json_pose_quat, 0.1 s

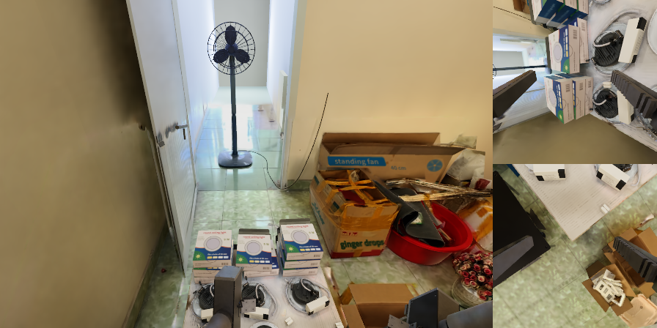R 374 -295 150, 20 29 -94, 82 -57 0, 92. L 510 22 164, 78 -16 -61, -61 2 -79, 83. Base. Head 0 30. Camera 134 -2 767, 86 1 -51, 1 -100 0
{"right": {"position": [0.374, -0.295, 0.150], "rotation": [0.082, -0.873, -0.454, -0.159], "gripper": 0.092}, "left": {"position": [0.510, 0.022, 0.164], "rotation": [0.262, -0.602, 0.665, -0.357], "gripper": 0.083}, "base": [0.000, 0.000, 0.000], "head": [0.000, 0.524]}

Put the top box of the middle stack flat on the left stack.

{"left": {"position": [0.509, 0.022, 0.164], "gripper": 0.081}, "base": [0.009, 0.002, 0.000]}
